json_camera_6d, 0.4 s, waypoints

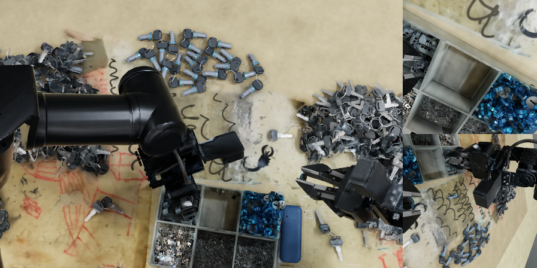R 192 81 914, -72 -22 66, 46 -85 23, 17. L -30 146 1017, 13 58 80, 34 74 -59, 16. Camera 1073, 0 -27 -96
{"right": {"position": [0.192, 0.081, 0.914], "rotation": [-0.511, -0.472, -0.718, 0.465, -0.855, 0.231], "gripper": 0.017}, "left": {"position": [-0.030, 0.146, 1.017], "rotation": [0.933, -0.345, 0.104, 0.338, 0.737, -0.586], "gripper": 0.016}}

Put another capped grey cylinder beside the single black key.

{"right": {"position": [0.192, 0.081, 0.914], "rotation": [-0.512, -0.471, -0.719, 0.465, -0.855, 0.229], "gripper": 0.000}, "left": {"position": [-0.029, 0.158, 1.037], "rotation": [0.932, -0.347, 0.108, 0.342, 0.738, -0.582], "gripper": 0.016}}
